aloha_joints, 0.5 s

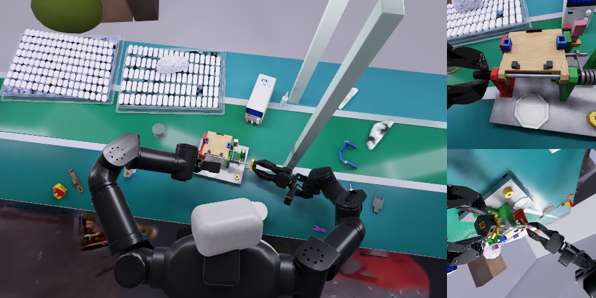R joints -53 -45 101 -51 24 -56 -40, 430 -133 102, 39 91 -14, 50 -9 86, 40. L joints 79 149 50 -114 60 57 15, 482 154 106, 50 -1 -86, -85 14 -50, 18. Camera 49 -5 1389, 34 2 -94, 5 -100 0
[1.380, 2.606, 0.864, -1.992, 1.042, 0.993, 0.261, 0.19, -0.921, -0.782, 1.767, -0.888, 0.420, -0.972, -0.696, 0.43]

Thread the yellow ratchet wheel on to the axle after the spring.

[1.380, 2.606, 0.864, -1.992, 1.042, 0.993, 0.261, 0.00, -0.922, -0.773, 1.767, -0.890, 0.412, -0.965, -0.684, 0.00]
